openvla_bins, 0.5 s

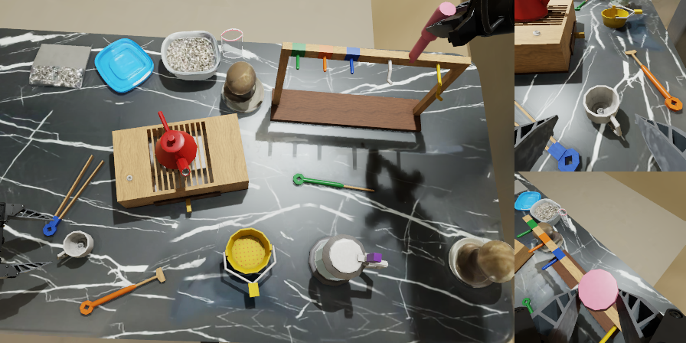R 305 -249 645, -41 -18 90, 75 -62 22, 30. L -422 141 765, 73 12 67, 12 95 -30, 82. Camera 854, 4 -30 -95

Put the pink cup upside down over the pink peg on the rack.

128 130 136 128 128 128 53 128 128 128 128 128 128 255
